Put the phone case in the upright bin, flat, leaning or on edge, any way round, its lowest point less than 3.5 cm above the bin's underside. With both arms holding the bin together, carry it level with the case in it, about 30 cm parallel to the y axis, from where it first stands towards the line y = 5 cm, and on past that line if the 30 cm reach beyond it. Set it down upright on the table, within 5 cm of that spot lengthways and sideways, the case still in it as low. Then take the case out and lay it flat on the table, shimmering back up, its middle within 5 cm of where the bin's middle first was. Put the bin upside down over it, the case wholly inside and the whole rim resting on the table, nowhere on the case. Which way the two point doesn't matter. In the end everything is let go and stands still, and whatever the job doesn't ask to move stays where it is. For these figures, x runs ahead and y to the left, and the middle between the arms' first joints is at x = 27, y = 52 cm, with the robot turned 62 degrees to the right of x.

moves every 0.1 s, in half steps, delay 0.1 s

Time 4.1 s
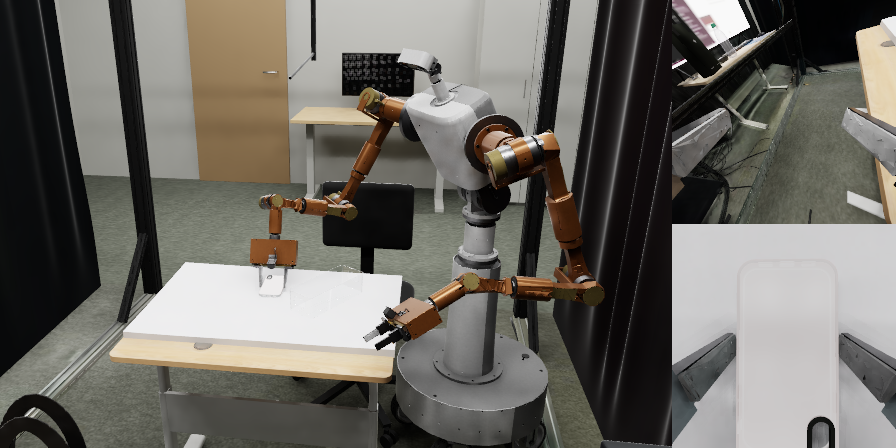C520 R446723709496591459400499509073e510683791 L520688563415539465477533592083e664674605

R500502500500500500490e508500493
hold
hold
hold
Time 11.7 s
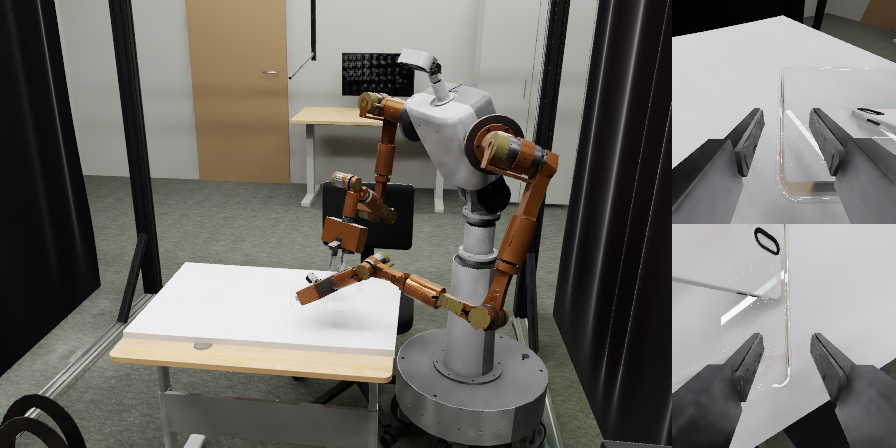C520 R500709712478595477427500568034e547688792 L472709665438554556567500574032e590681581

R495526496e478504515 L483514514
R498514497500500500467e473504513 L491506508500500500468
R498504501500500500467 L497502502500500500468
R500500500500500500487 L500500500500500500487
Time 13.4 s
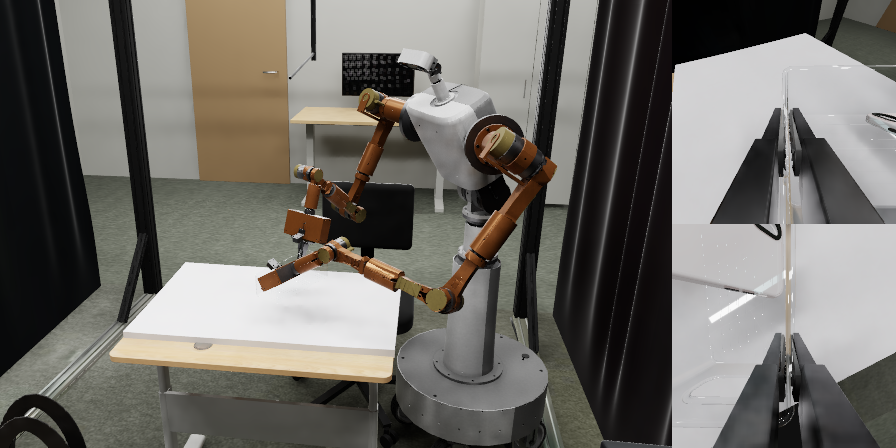C520 R464702718481595476420499560002e514684791 L438700669433554550560500580002e562673595

R384498516500496500500 L398494511500492500499
R384498516500494500500e435476496 L397492513500492500499
R388498514498496501500e441476495 L403496512500494500499
R397502513500496500500 L409500511500494500499
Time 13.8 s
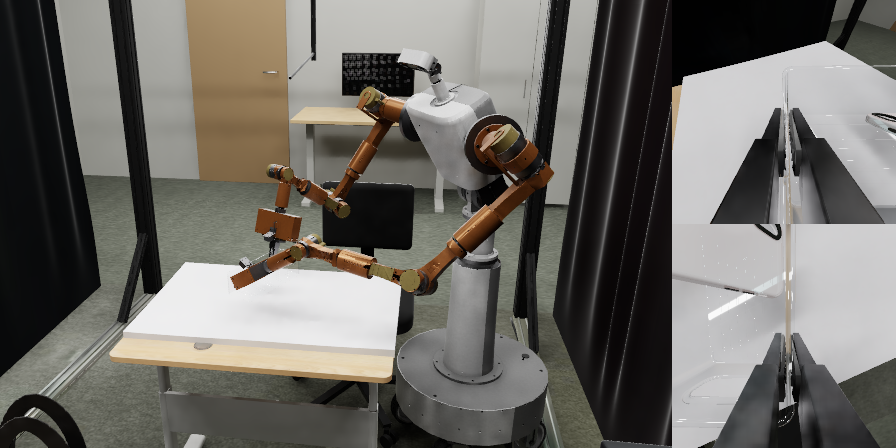C520 R440703721482595475417499556002e501679792 L417700671430554547556500583002e547664605

R418512510500496500500 L427508510503494501499
R435518508 L443516510503496501499
R461526504 L466524506
R479526503499500498500 L482522506
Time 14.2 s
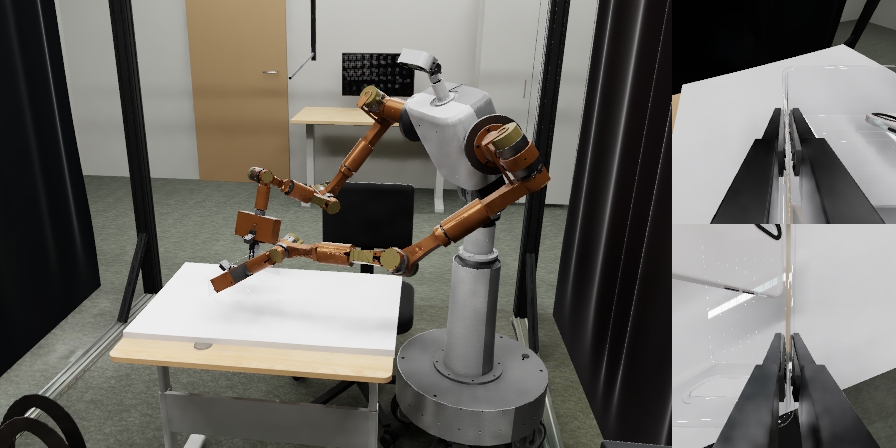C520 R427707722482595474415499553002e494676792 L405704672429554545553500585002e537655613

R491524501 L492522502
R497520499e516506491 L498518504
R500518500e519508489 L498518501
R500520500 L500520500e495492499
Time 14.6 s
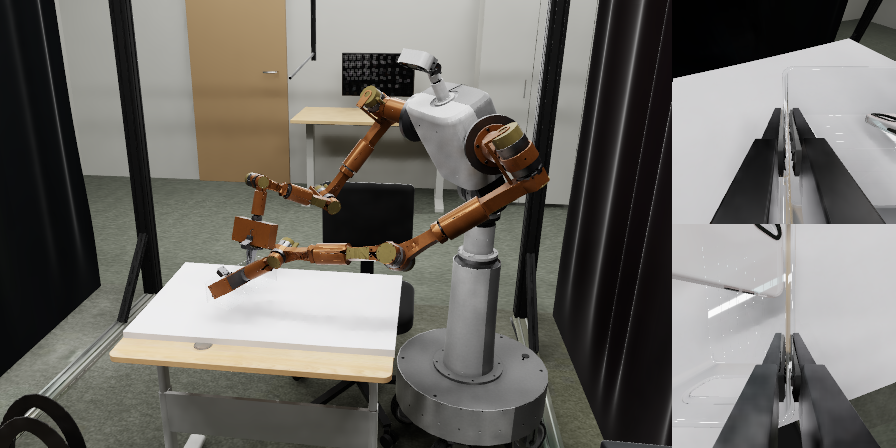C520 R426711723483595474415499553002e495677792 L404709672429554545553500585002e536653615

R500512500500502500524 L501510502500498500523e494494494
R500502500500502500524 L500504500500498500523
R500500500501496502509 L500500500498500501509
hold
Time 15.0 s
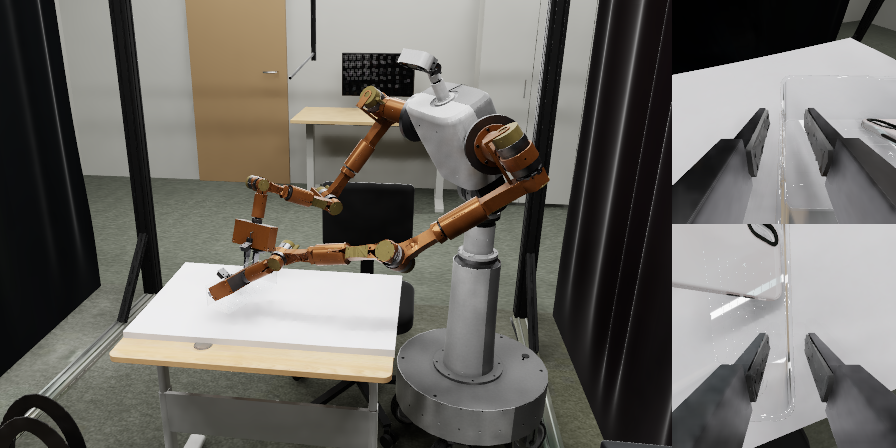C520 R425712723483595474417500556025e496677792 L404710673428554544552499585024e535652615

hold
hold
hold
L512484493
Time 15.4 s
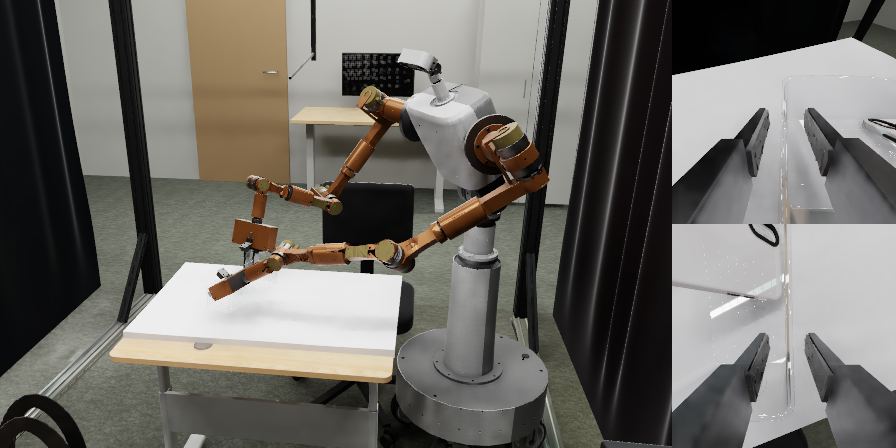C520 R425712723483595474416500555025e496677792 L404710673428554544552500585024e536654613

L523470487
L541454474496502498500
L555440471497500495500
L557450502486500480500
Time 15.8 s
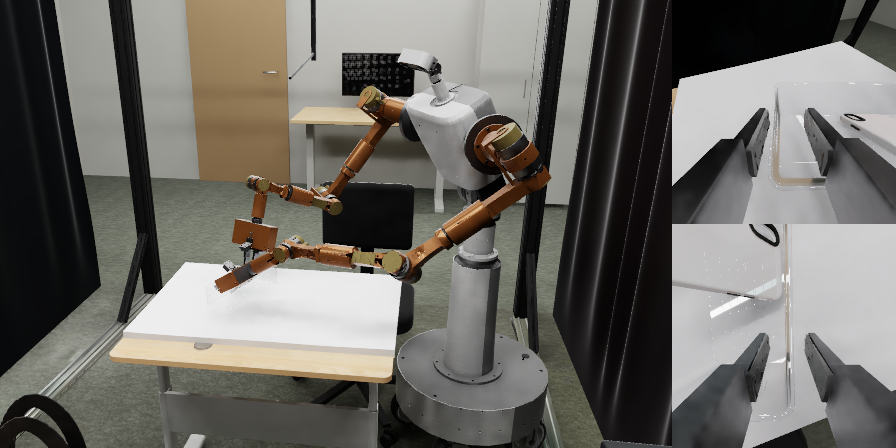C520 R425712722483595474416500555025e496677792 L412699671430555544553499585024e538656608

L556468532476502466500
L552470567473502460540
L553474592473502458540
L550478591479502468540
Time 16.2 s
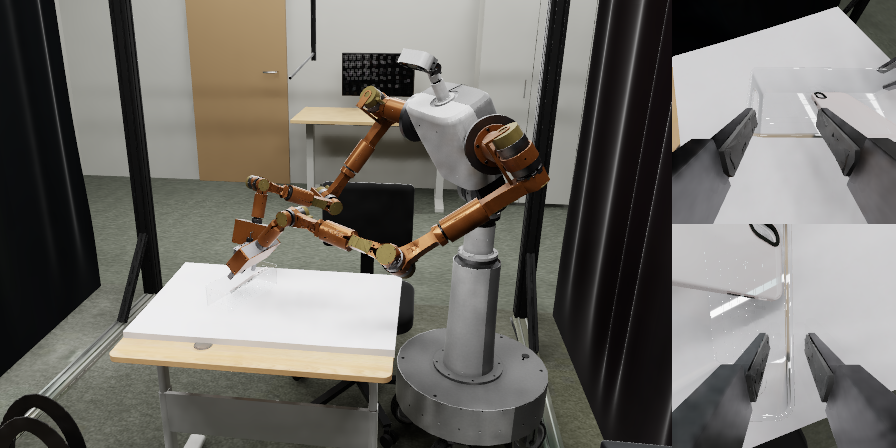C520 R425712722483595474416500555025e496677792 L424695681451581531553499585064e533650613

L544478581485502478519
L531486558490502487505e476456542
L520492539495500491500e481464523
L507494517
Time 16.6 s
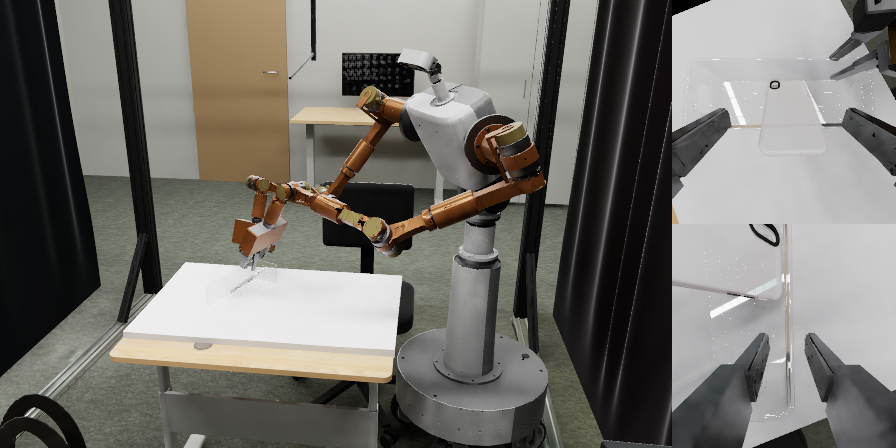C520 R425712722483595474416500555025e496677792 L432692695461588526554499584084e527640625

L502498503
L500498500
hold
L497514502
L496528505
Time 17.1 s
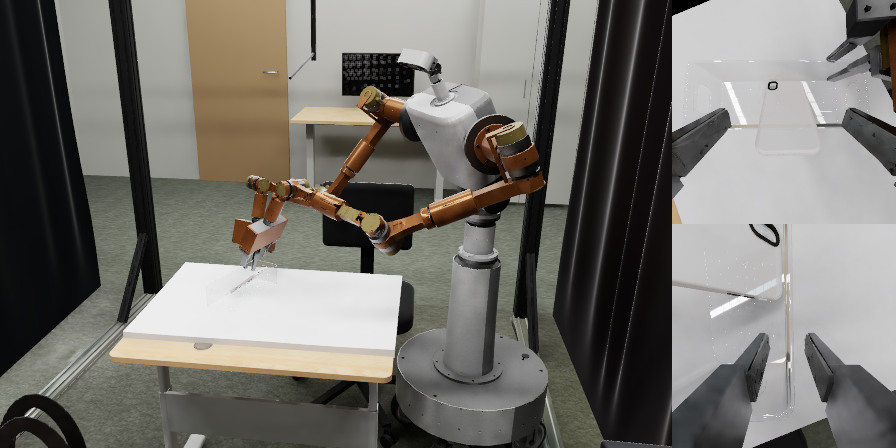C520 R425712722483595474416500555025e496677792 L431693695461589525553499585084e526639626

L500536504500498500500
L504538502
L508528498e500502488
L509518495e497498479
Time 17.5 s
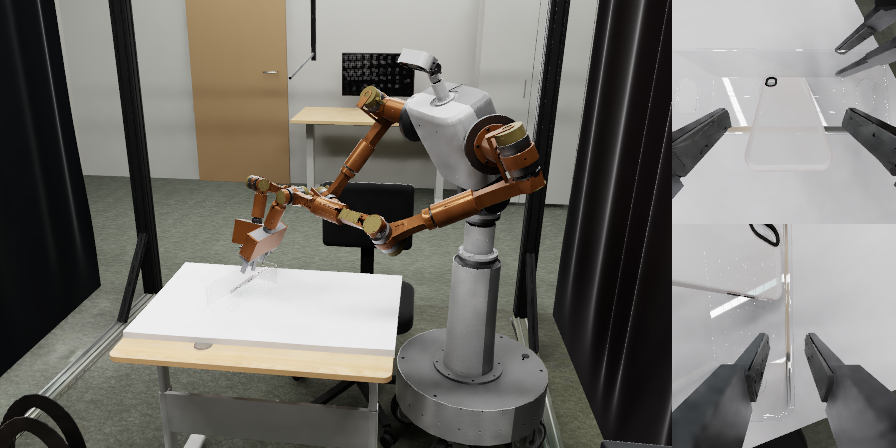C520 R425712722483595474416500555025e496677792 L432700697461589525553499585084e527640627

L508514493
Re508502491 L508512493
Re509502488 L509514492
L510512494
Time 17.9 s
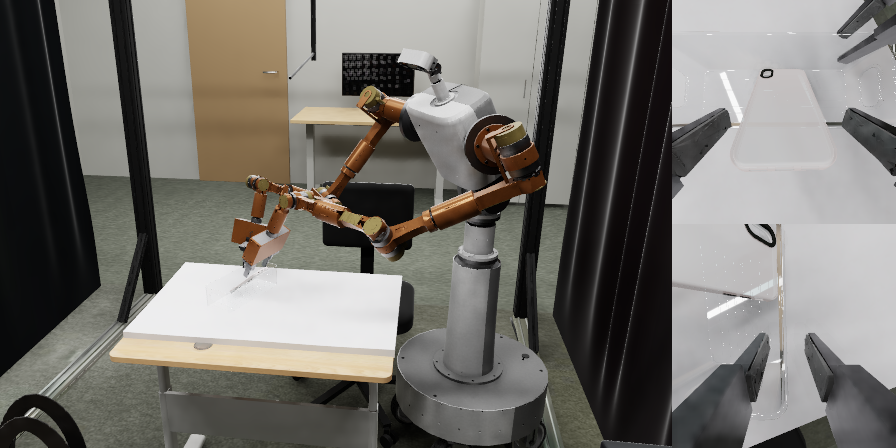C520 R425712723482595474416499555025e497677791 L434702695461589525553499585084e527641624

R500500500500500500476 L506508494498498501477e494494482
R498500501500500500476 L502502499498500501477e490486487
R500500500500500500494 L498500497500500500488
L499500498500500500489
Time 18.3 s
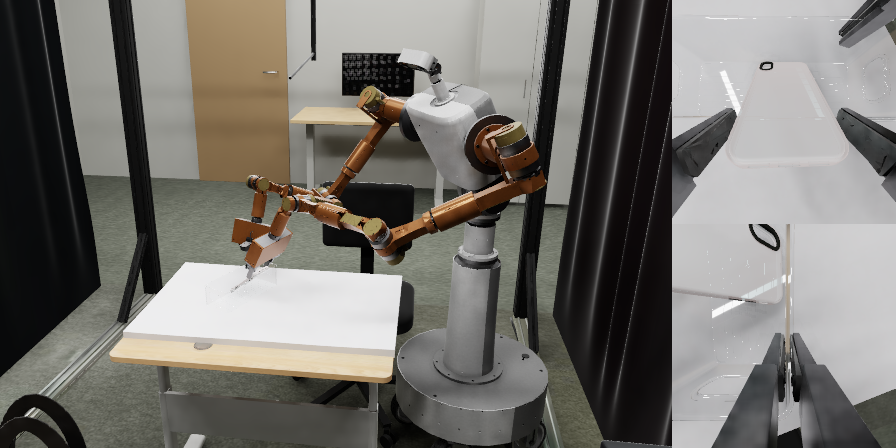C520 R425712722482595474416499554002e497677791 L435703695461589525553499585073e527641621

L499500498500500500489
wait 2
L503478498
L507454496
L509420492
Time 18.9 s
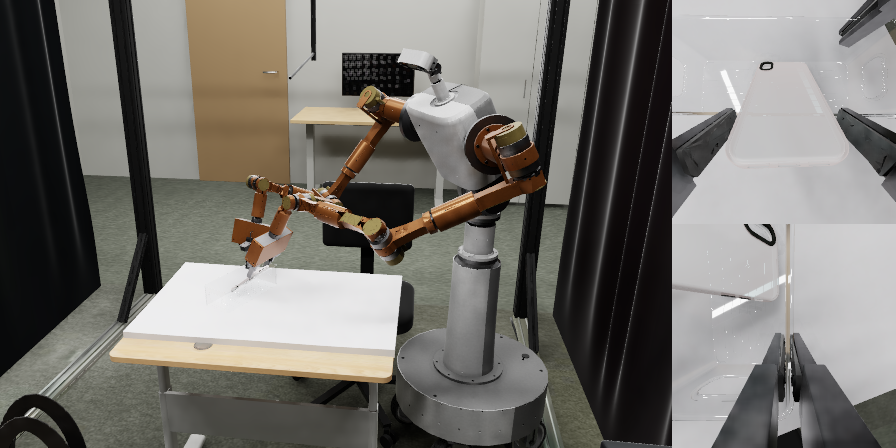C520 R425712722482595474416499554002e497677791 L436700694461589524553500585073e526640619

L513396490
L542410480503504505490
L571436471507506508490
L598480457509508508490
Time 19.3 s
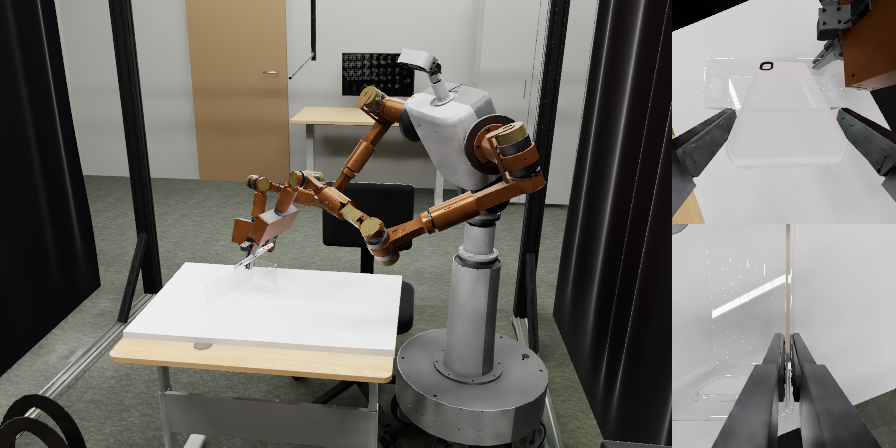C520 R425712722482595474416499554002e497677791 L445681691459587528555499584073e528642607

L617508455511510512490
L625530453514510513490
L625538456514512513490
L623544457515514514490
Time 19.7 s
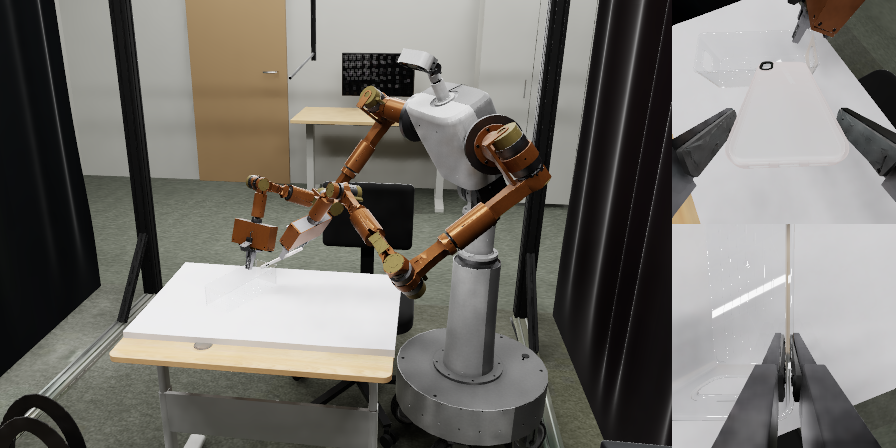C520 R425712722482595474416499554002e497677791 L470683682453579540562497579073e546657587

L622546459516514516490
L621560465520516519490e675570415
L618568473523522524490e695556417
L583580491527524526490
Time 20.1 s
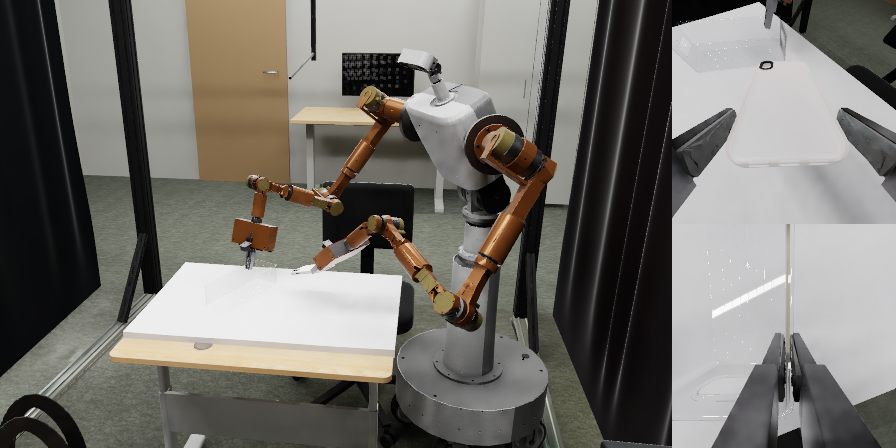C520 R425712722482595474416499554002e497677791 L495695676449564558573497568073e574669569

L544584509530526529490
L515582514525520523490
L502576515515512514490
L497554511509506508490
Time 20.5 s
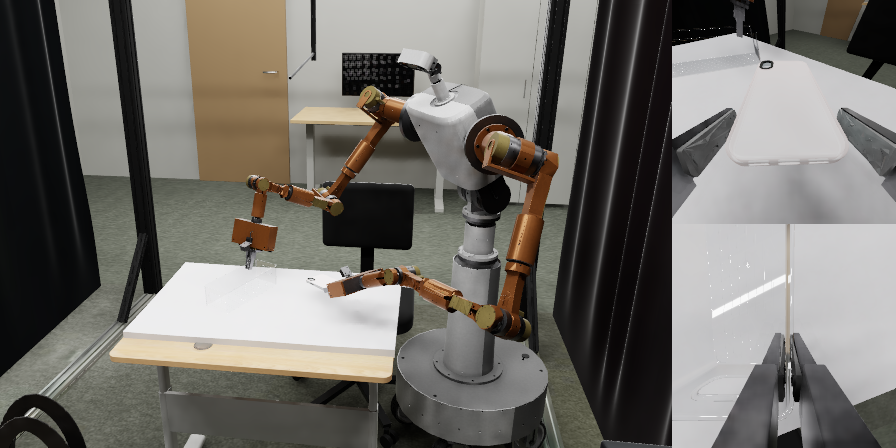C520 R425712722482595474416499554002e497677791 L499712678449544574582500557073e591671560

L499536505505504504490
L499526503
L498522501
L500520500
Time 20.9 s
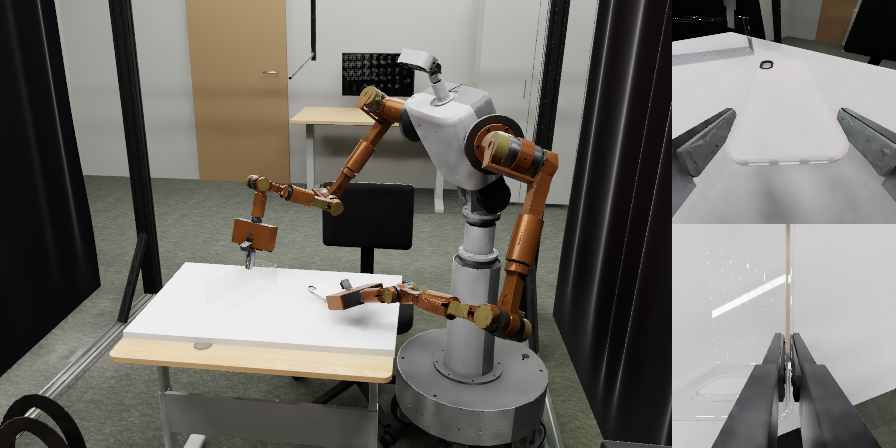C520 R425712722482595474416499554002e497677791 L499718679450541576583500555073e591671561

L500520500
L500510500500500500514
L500502500500500500512
L498498501500500500505
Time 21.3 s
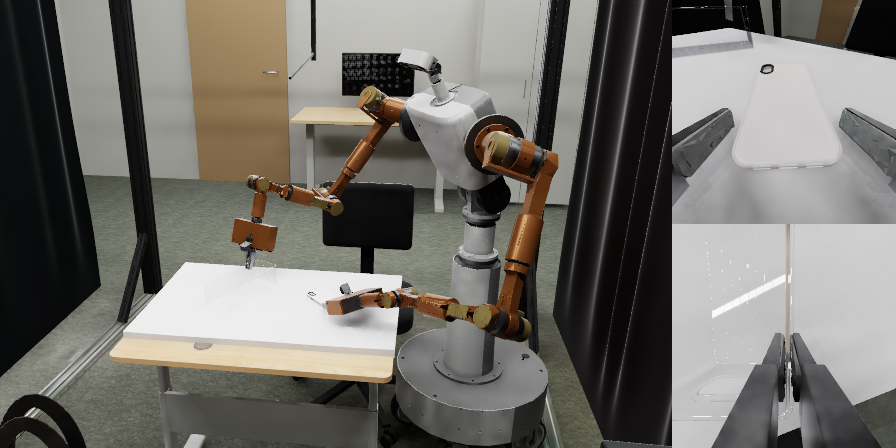C520 R425712722482595474416499554002e497677790 L499721679450541576583500555084e591671562

hold
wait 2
R500476500 L502490499
R500452500 L504480495
R501440495497482511499 L503474494
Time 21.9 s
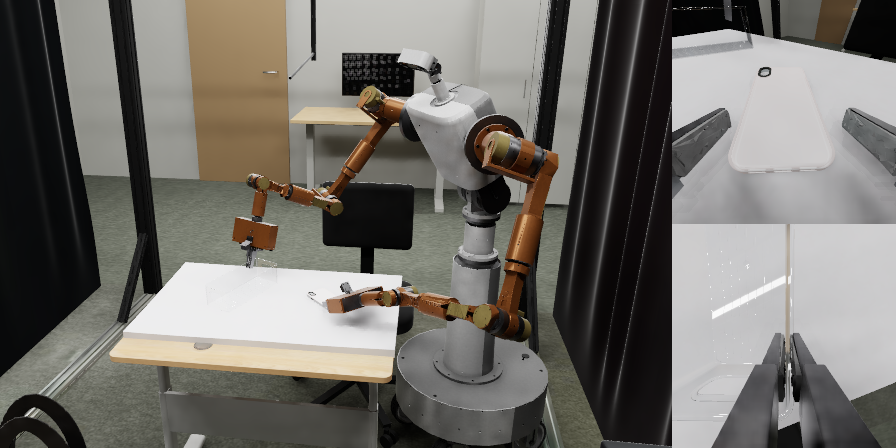C520 R426708723483595475416499554002e497677791 L500718680450541577584500554084e591671561

R506436490494466522499 L502470492
R509456488494458529499 L497464483508496493500
R512476484493452532499 L493462476514494488500
R515488482495452531499 L485464467519490480500
